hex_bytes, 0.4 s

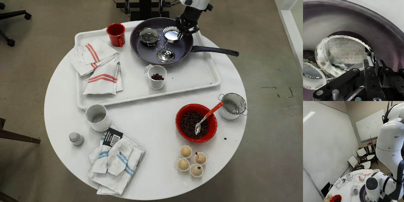R 149 707 723, -29 94 -17, 80 14 -58, 5. Camera 769, 1 89 46, 100 -1 0

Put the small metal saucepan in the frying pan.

8268148847FA7FE810FFF
